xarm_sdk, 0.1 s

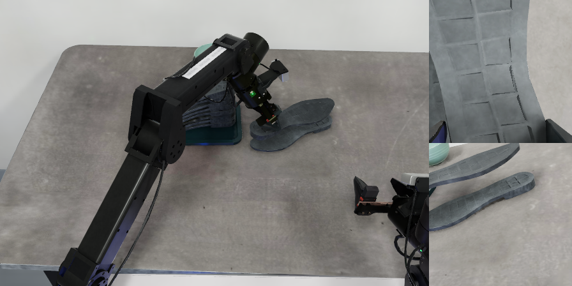R 235 -255 116, 93 26 -26, 19 -94 -29, 88. L 441 -61 91, 4 -51 -86, -94 -31 14, 54. Camera -318 63 822, 68 1 -73, 2 -100 0
right.set_servo_cartesian([235.2, -255.3, 116.2, -132.2, -67.3, -34.2])
right.set_gripper_position(850)
left.set_servo_cartesian([441.1, -60.7, 91.5, 170.9, -29.5, -67.4])
left.set_gripper_position(519)

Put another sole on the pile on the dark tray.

right.set_servo_cartesian([235.2, -255.4, 116.3, -132.1, -67.3, -34.3])
left.set_servo_cartesian([430.8, -51.6, 125.6, 170.9, -29.5, -66.0])
left.set_gripper_position(134)
